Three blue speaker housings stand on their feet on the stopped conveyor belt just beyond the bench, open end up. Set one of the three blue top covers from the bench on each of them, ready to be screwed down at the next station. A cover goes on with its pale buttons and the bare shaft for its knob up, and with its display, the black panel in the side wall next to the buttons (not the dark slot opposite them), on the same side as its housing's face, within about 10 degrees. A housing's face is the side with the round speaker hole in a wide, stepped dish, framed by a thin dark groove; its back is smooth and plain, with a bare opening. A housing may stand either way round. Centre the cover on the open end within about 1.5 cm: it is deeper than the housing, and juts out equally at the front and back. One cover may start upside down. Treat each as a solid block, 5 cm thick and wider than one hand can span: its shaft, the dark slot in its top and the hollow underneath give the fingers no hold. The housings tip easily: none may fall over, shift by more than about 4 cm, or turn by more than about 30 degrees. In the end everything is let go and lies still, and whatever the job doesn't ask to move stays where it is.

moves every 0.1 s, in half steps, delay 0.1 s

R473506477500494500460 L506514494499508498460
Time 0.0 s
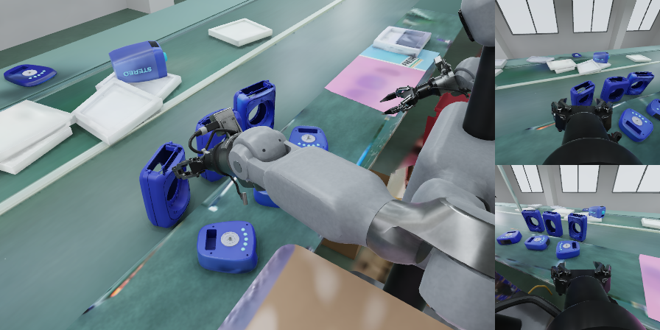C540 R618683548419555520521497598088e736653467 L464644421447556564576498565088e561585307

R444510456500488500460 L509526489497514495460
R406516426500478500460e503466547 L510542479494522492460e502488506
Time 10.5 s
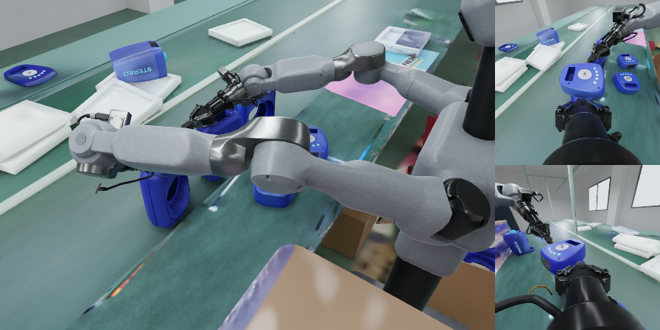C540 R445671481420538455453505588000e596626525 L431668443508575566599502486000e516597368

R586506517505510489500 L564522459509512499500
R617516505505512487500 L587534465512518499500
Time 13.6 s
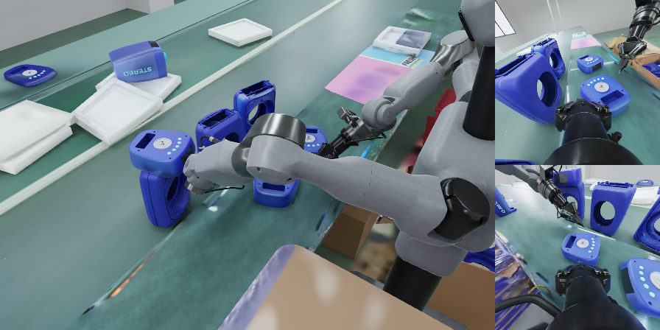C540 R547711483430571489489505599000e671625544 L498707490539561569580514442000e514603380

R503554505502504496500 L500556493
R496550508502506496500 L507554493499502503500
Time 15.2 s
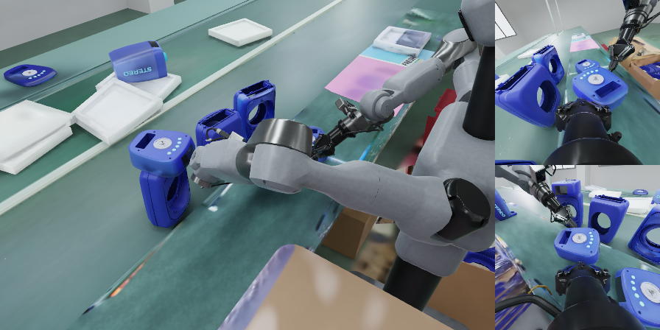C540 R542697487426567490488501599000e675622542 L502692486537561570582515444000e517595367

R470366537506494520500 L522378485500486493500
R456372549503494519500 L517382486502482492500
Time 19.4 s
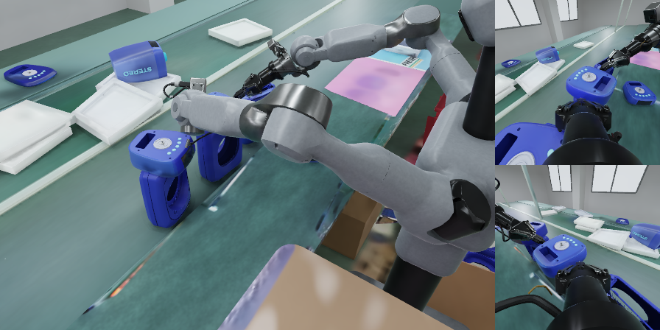C540 R482671535418556494490496599000e634605540 L462668500497563578600504501000e521587377

R501500504
hold
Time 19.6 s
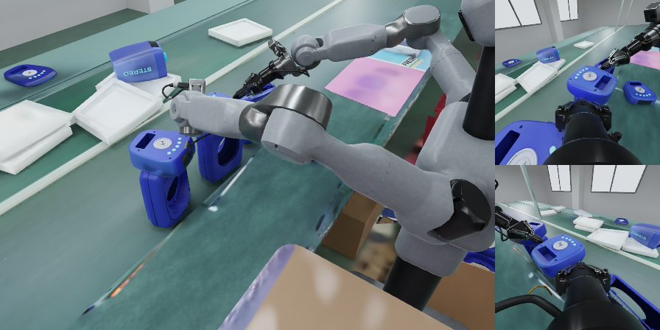C540 R482671535418556494490496599000e635605540 L461668500497563578600504501000e521587376

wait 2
R528502505502504499500 L511496471498506504500
R553506510501506497500 L525490444496512505500
R591520513501508497500 L547494434498522508500
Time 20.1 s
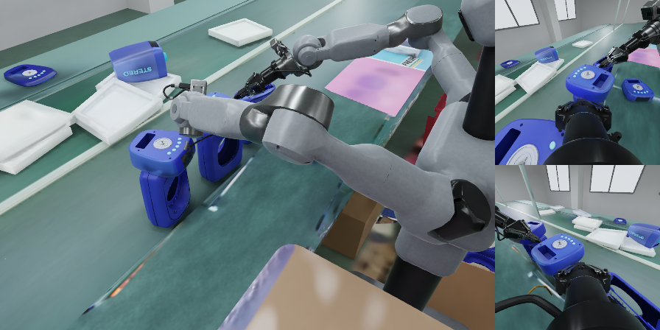C540 R487671537418557496493496600000e640605541 L464667495499564577600506496000e522585372

R615532514502512496500 L566504436501530512500
R635548510499512496500 L587528461505536511500
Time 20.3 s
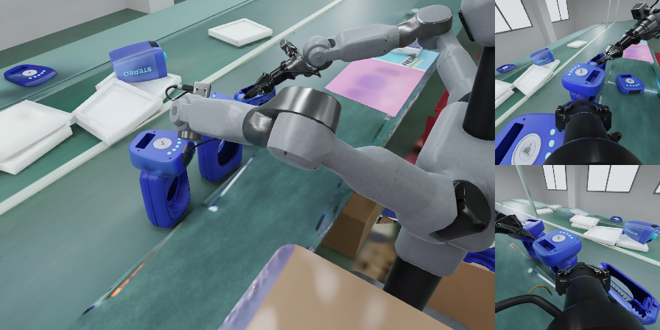C540 R495673539418557500496495600000e647606542 L468667490503564577599510488000e523584368

R638552501499510496500 L595540487508540512500
R640560504499512496500 L606558520511540509500
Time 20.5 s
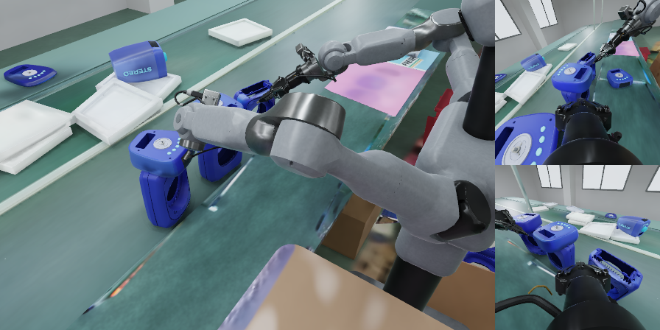C540 R513679542419559505502495600000e664610542 L479670488512562578594517472000e523584364

R638560501499510496500 L606566542513538508500
R634564501499510496500 L608574567513536505500
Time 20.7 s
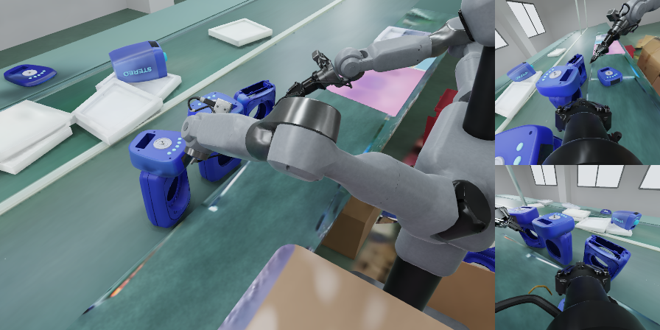C540 R524684543420560508506494600000e674614541 L486674491519559579590521463000e521586365

R629562505498510497500 L609574586513536505500
R621560500498508497500 L599576597512532504500
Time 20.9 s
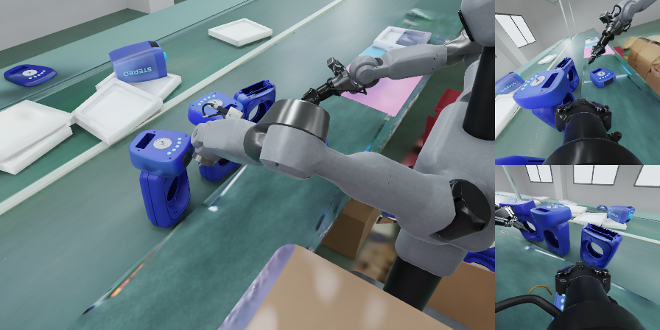C540 R541692545422561512510494599000e690623536 L500682501530555578582527450000e518591374

R613556503499508498500 L591574602514526503500
R605552501499506498500 L586570609511522502500
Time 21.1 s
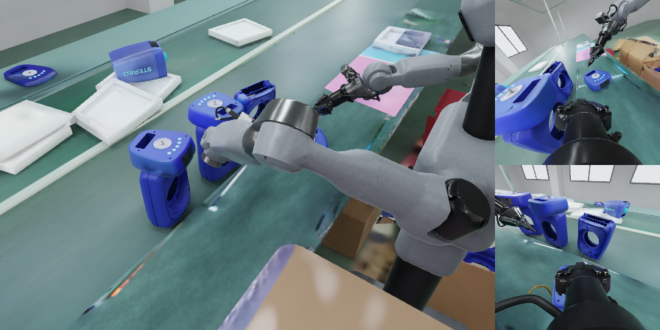C540 R550696546423562514513494599000e699629532 L507688508535552578578529445000e517596381

R603552503499506498500 L586570609510520500500
R594548504499506498500 L577562610508516502500
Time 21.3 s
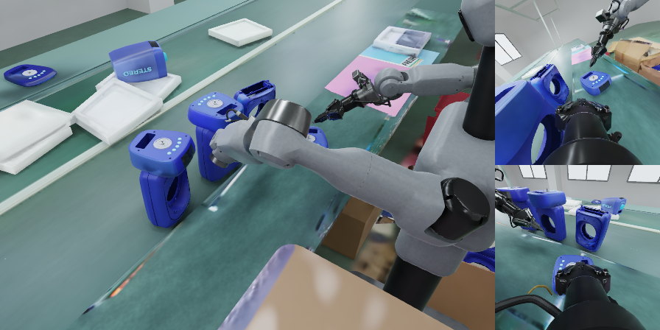C540 R561701546423562515514493599000e709637525 L516694519541550576573532440000e516602392

R585542505 L570562603506512501500
R564530505 L552542581506508501500e503578554
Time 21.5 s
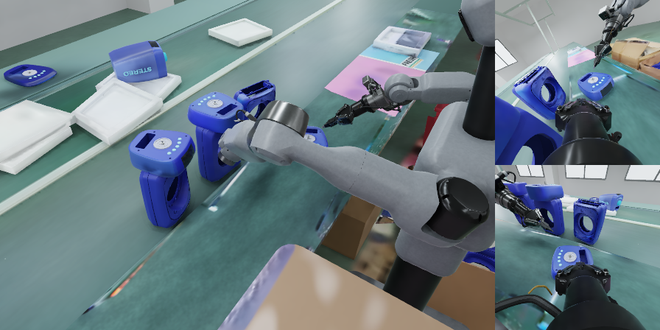C540 R572707547424563516516493599000e718643515 L526702532546548575569534436000e517611404

R547524505497504499500 L535530559504506499500e497572528
R521510503e511488488 L511510534
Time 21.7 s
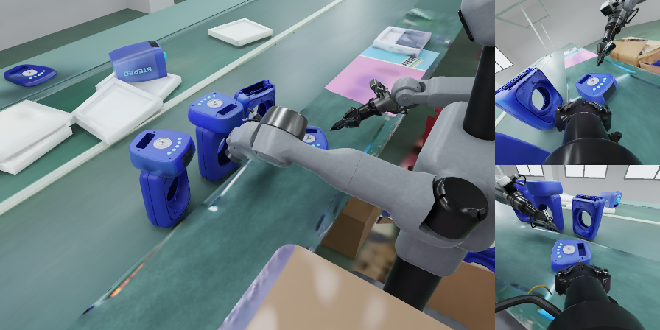C540 R577710548424563517517494598000e721644511 L530705538548547574567535435000e517617408

R507502500e503484501 L503502515
L498500504
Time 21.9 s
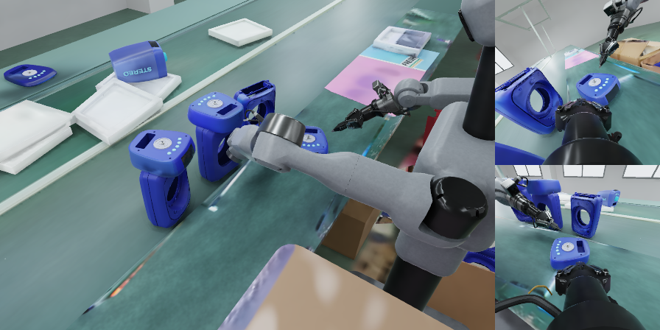C540 R578710548424563517518495598000e722643510 L531706540548546574567535435000e517620409

hold
hold
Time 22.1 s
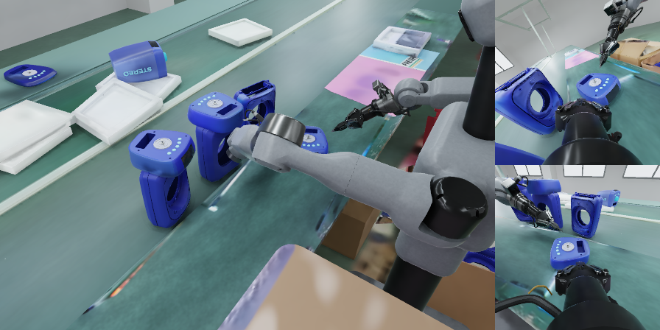C540 R578710548424563517518495598000e722642510 L531706540548546575567535435000e517620409

hold
hold
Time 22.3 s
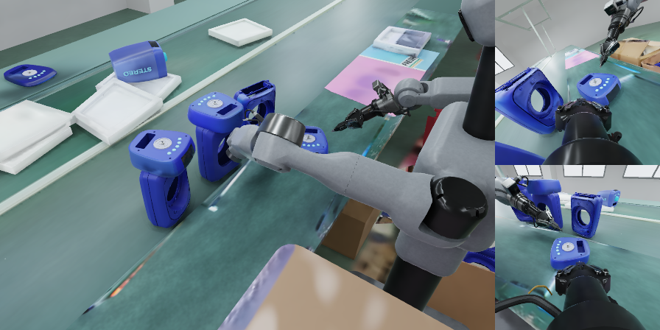C540 R578710548424563517518495598000e722642510 L530706540548546575567535435000e517620409

hold
R500514500 L502514499
R502528499 L501528497
R504550499499504498500 L501546494503500501500
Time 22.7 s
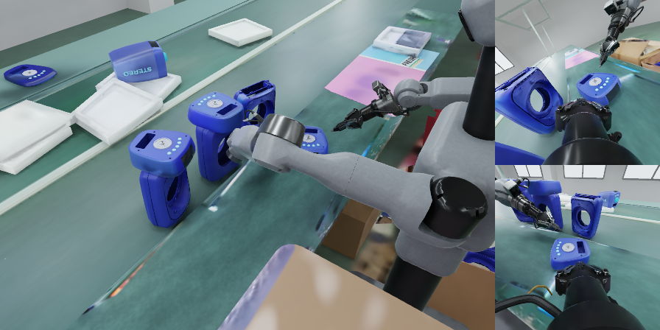C540 R578712547424562517517495598000e721642511 L531708540548546575567535435000e517622409

R504558499497506499500 L500556493504500502500e490558485
R495552496496508501500e484480526 L509552492504500502500e488560479
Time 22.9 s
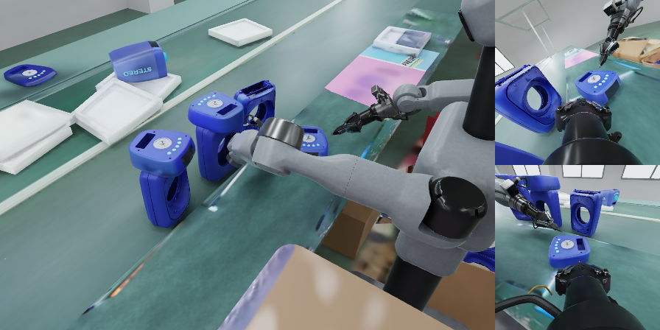C540 R577717547424562518520495598000e720641513 L531714539548547574565537434000e516626409

R486542497496512501500e476480533 L517534496509498499500
R478522493497506499500 L525512498507500500500
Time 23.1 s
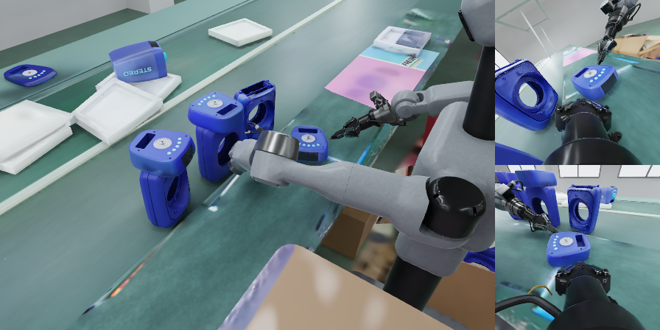C540 R576721548424562521524496597000e718639515 L532717539547544576566540436000e516630407

R477506491 L532502493
R478490496 L524492496e493508483
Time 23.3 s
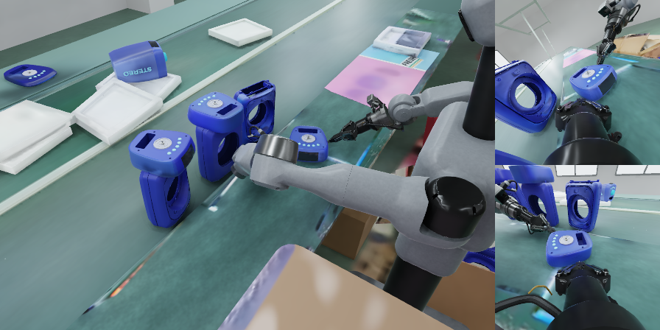C540 R574722547425562521525497597000e716638518 L536718538548543577566540436000e515631406

R487488495499498503500 L519488499500502500500e492512481
R489486491 L526486502502504496500
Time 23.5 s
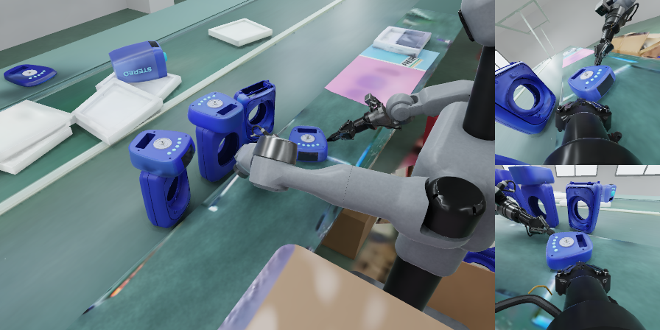C540 R573722547425563521525497597000e715638519 L535717538547544577566540437000e515632405

R489484491 L530488501501506494500
R489464491500498507500 L530472499502506496500
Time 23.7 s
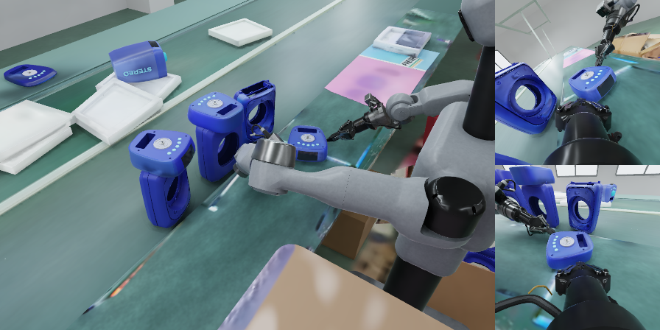C540 R573722547425563521525497597000e715638518 L535717538547544576566540436000e514632404

R489444491500498510500 L529454500501506497500
R487416492498496516500 L528420498501506497500
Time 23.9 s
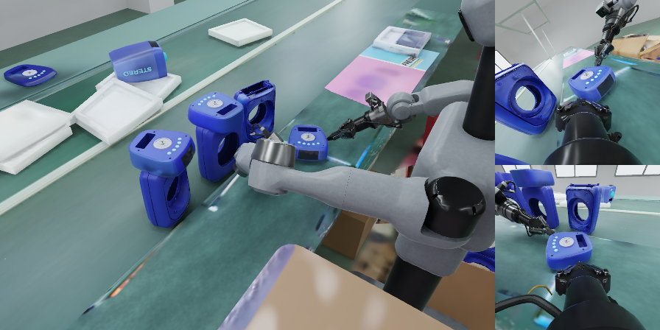C540 R573718547424561521525498597000e717639516 L536714538547544576566540436000e514630403

R487394492498496518500 L528396495501506497500e490450468
R487378495500494517500 L532378490503502498500e491438458
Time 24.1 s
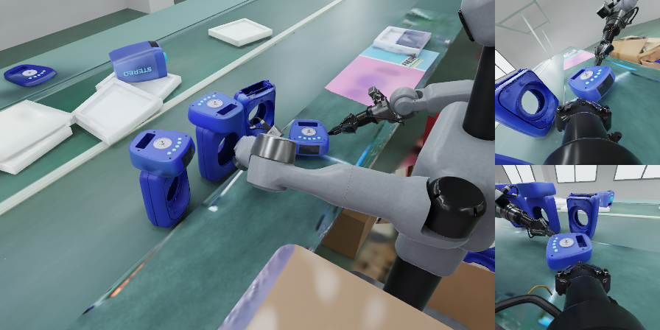C540 R572708547421558520525500597000e720642512 L536705537548545576566539436000e513625400

R485372496500492517500 L534370489502500496500
R479370502500490517500 L535368484502496496500
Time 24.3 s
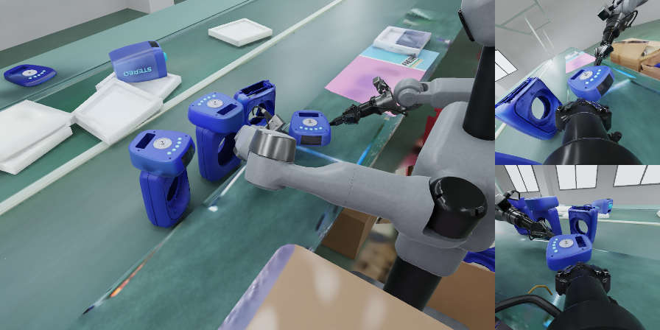C540 R572696547418554519523502597000e722644510 L536693536546544577568539437000e512618395

R475372505500490517500e496488508 L534366482502494496500
R462376516498488516500e481474532 L532372483502490496500
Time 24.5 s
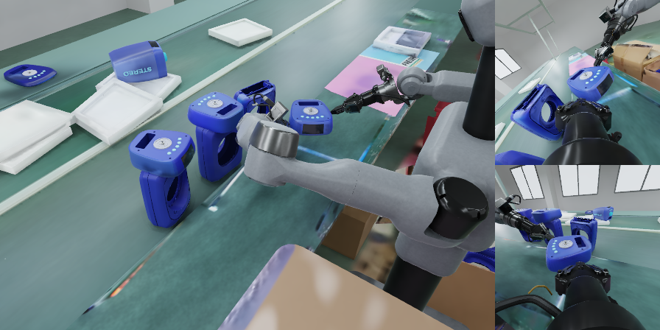C540 R570683549414549516521503598000e722644510 L535681534542544579571538441000e513611390

R455386519498484511500 L525374488501486497500
R440398529498486508500 L517386496501482497500
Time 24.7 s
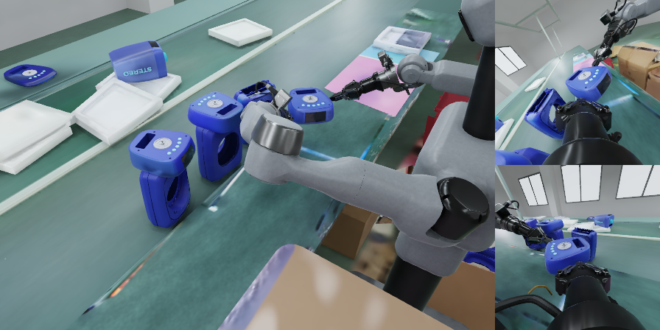C540 R567675551413547513517504598000e720642513 L534673533538545581574537445000e513606386

R425404536500486510500 L506396506503480498500
R412424538500486507500 L490418517502480499500e520448491
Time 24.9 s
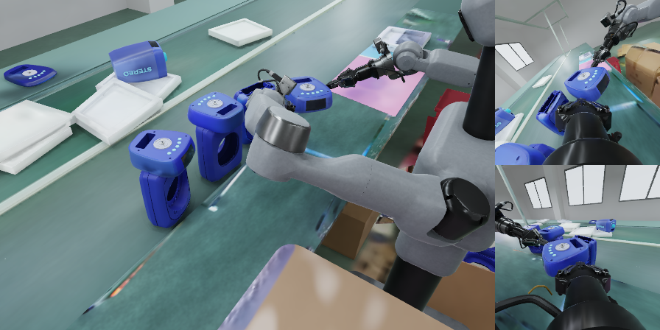C540 R559664557411544509512505599000e712638521 L531661533528545585581537454000e515599381

R405436542499488506500 L482430527503480501500e522454507
R400454541499488503500 L466452540501478504500
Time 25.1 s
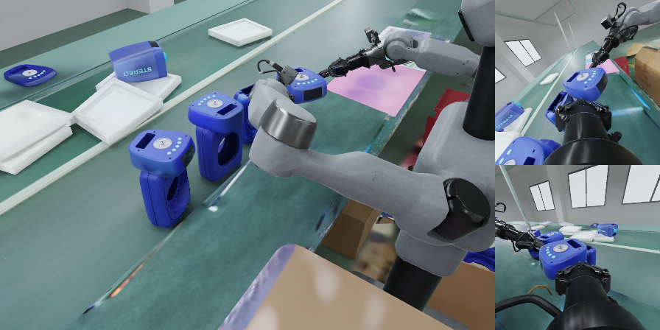C540 R550657563410543507510504599000e704632529 L527654535520544587585537462000e516595381

R395470542500488500500 L457466546499480503500
R394488543502490499500 L446480556499480503500
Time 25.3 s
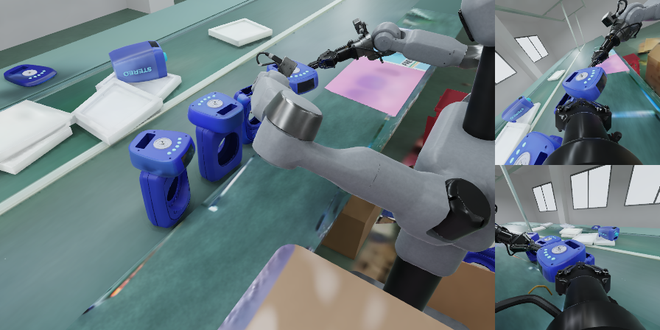C540 R540654569410542505507503600000e694626535 L520652538512546588587537468000e518593384

R394502543502492499500 L435486561501478504500
R405520538502494496500 L439504560499482506500
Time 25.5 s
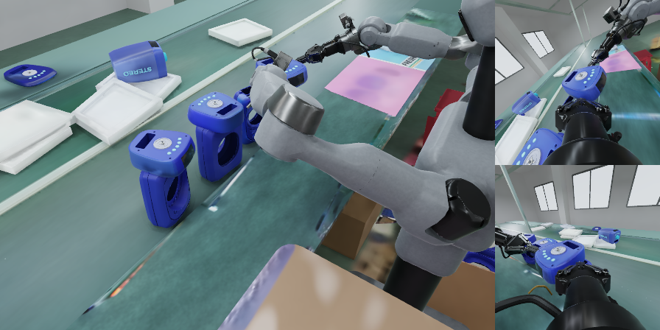C540 R530654575410543505506502600000e683621539 L512652543503547588589539476000e519593389

R413530532 L443518558497484507500
R436530517501498497500 L460524544497488507500
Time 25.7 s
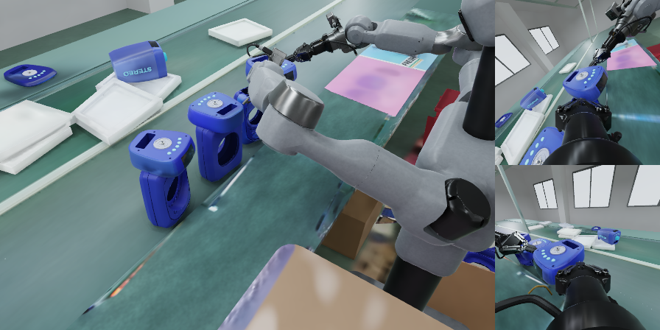C540 R521657580410544505506500600000e674619542 L504653548496548587589541482000e519594394

R456528503 L479522533499494506500
R473512489 L499510520
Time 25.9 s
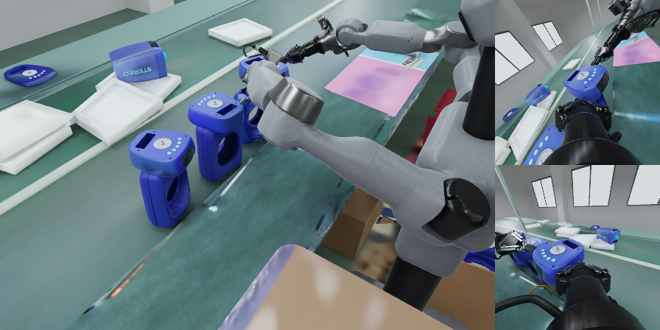C540 R518660583411545507507499600000e669618543 L500656550492549587589543484000e520595398

R485504481 L510500510
R490496478 L516494509
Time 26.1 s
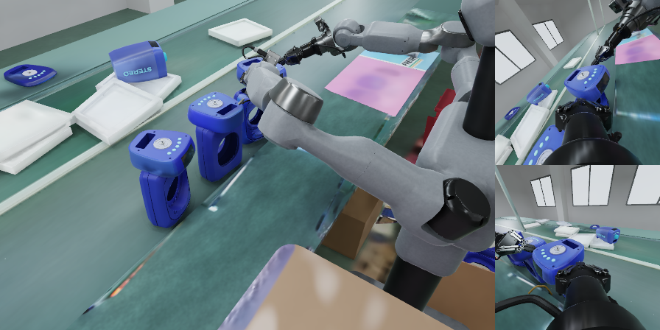C540 R517661584411545507507500600000e668618544 L500657551491549587589543485000e520596399

R490496478 L517494508
R490496478 L517494508
R492496477 L517494508
R492496477 L517494508
R492496477 L517494508
R492496477 L517494508
R492496477 L517494508
R492496477 L517494508
R492496477 L517494508
R492496477 L517494508
R488504479500494500500 L514504510502502499500
R485512481 L511512512
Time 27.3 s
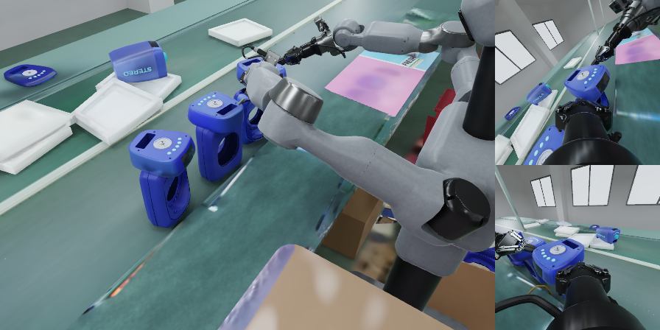C540 R517661584411545507507499600000e667618544 L499657551491549587589543485000e520596399

R477520487502496499500 L502520518503498498500
R472520490 L495522521506496498500
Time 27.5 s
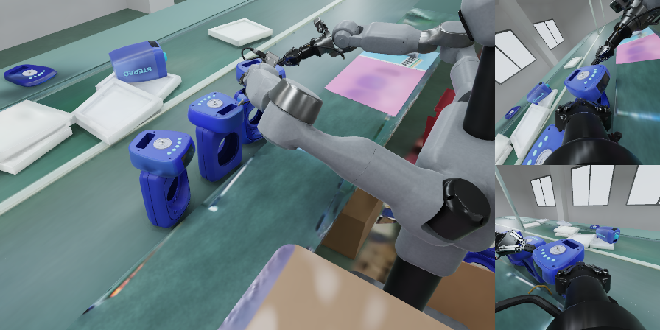C540 R515663584411545507507498600000e666618544 L498659551489549587589543487000e520598400

R476522490502496499500 L501524519e491534511
R481522486 L507524514e490534510
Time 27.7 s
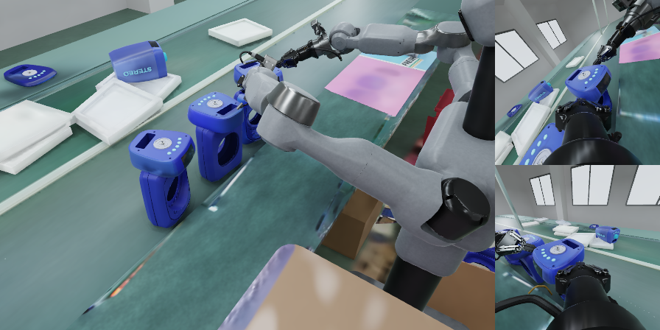C540 R514666585411546508508498600000e664618544 L496663552488548587589544488000e519601401

R486518483 L513516513
R488516479 L514510510
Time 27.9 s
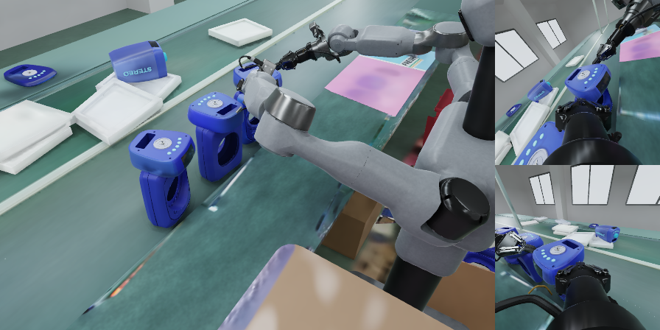C540 R513668586411546508508497600000e663619544 L496666553488548587590543488000e518603402

R491514480 L516506509
R491514480 L518506509
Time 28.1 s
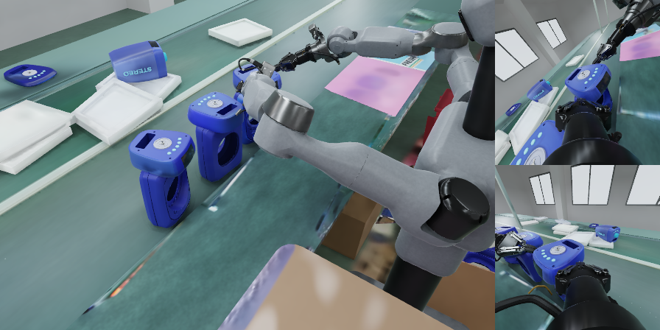C540 R513670586411546508508497600000e663619544 L495667553488548587590543489000e518604402

R495508489498500501500 L509502503502500499500
R500504500 L502500499e494514494
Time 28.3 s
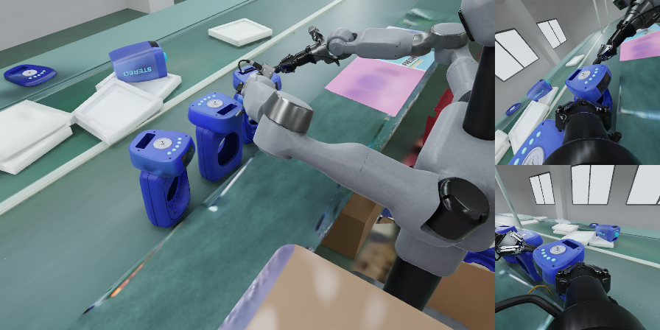C540 R513670586411546508508497600000e663619545 L495667553488548587590543489000e518605402

R506502508500500500500 L498502489e489514483
R512502521 L494500480
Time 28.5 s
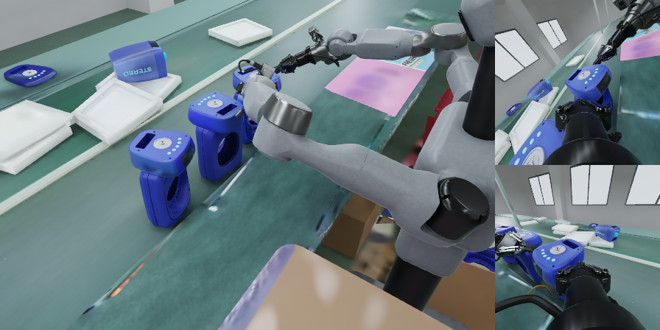C540 R513670586411545508508498600000e663619545 L495667553488547587590543489000e517606401

R510502518 L493500483
R505502511 L497500492
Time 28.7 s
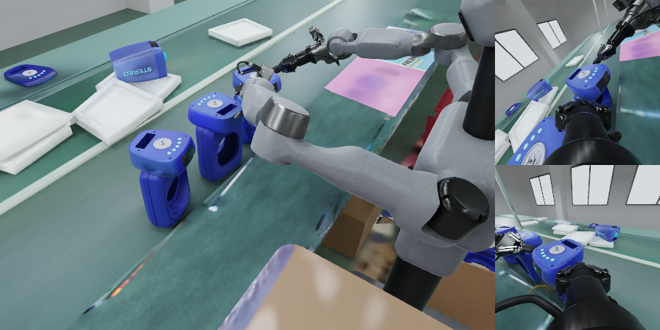C540 R514670587411545508508498600000e663619545 L494667551488547587590543489000e516606399

R504504502
R504504502
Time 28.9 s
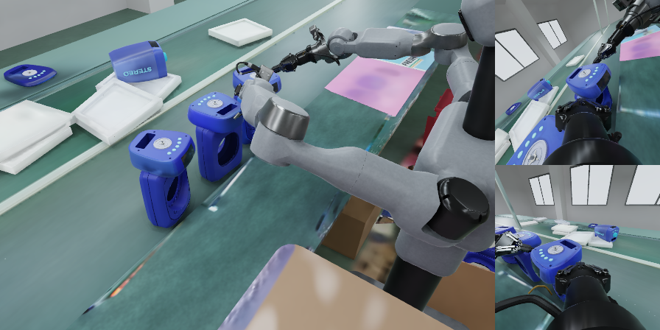C540 R514670588411545508508498600000e663619545 L494667551488547587590542489000e516606399

R503504501
R501502502
hold
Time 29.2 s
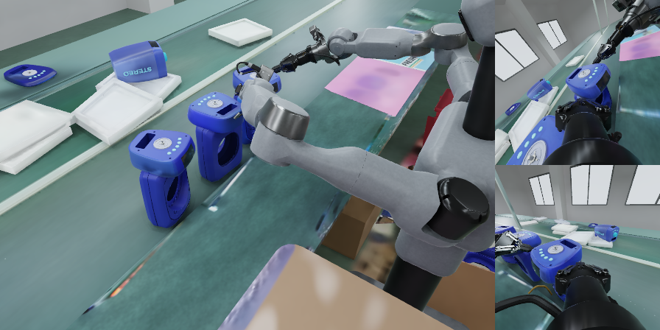C540 R514670588411545508508497600000e663620544 L495667551489547587590543489000e516606398

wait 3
R527492501 L510484472497496499500
R553482503 L520468443493492497500
R591462496 L547446415494494499500
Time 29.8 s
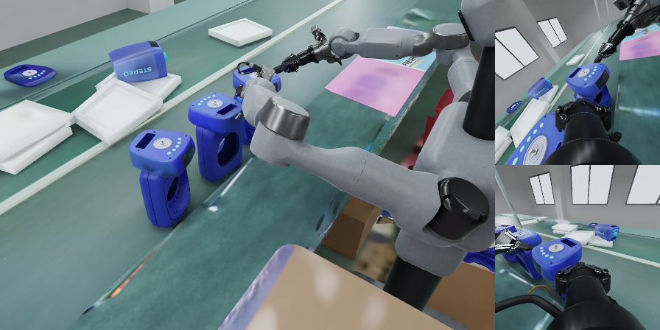C540 R520670589411546509508497600000e668620544 L495665544486550585591541491000e516603393

R611448478 L570432400
R615442463499500503540 L589444403503506501540
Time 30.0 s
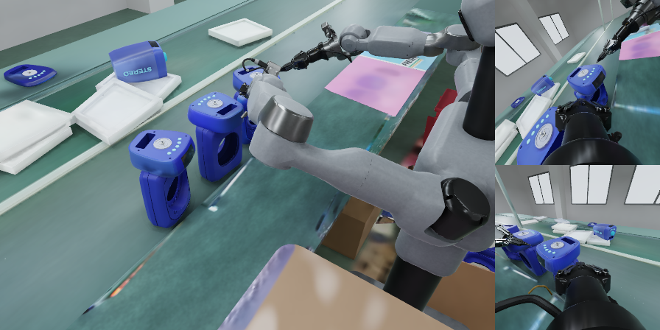C540 R532666588412546509509497600000e679621541 L501659534484551585591542492000e516598384

R606440450499498503540 L593456416506510501540
R578448452499496503540 L579478439506508501540e509474438
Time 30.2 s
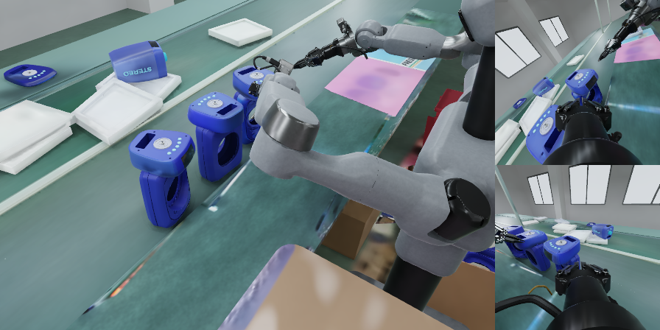C540 R544661584412546509509498600027e690625537 L510654526487549586590542490027e516595375

R553458464501498502540 L558484458503504501540e510478462
R524478479501498502540 L531498479500502500540
